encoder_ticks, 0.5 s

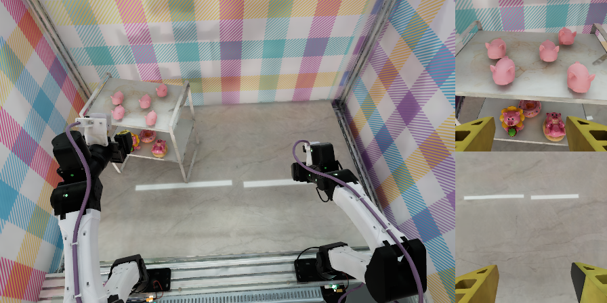R joints 9 64 45 -32 5 6, 307 -274 150, 63 0 -78, 1 -100 0, 57. L joints 10 55 71 -34 18 6, 318 309 387, 94 -14 -32, -15 -99 1, 52. Camera -161 28 977, 56 -3 -83, -6 -100 0
2148,2777,2562,1684,2100,2119,57,2165,2674,2854,1656,2254,2114,52

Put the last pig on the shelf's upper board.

2148,2777,2562,1684,2100,2119,58,2456,2506,2653,1722,2591,2182,52
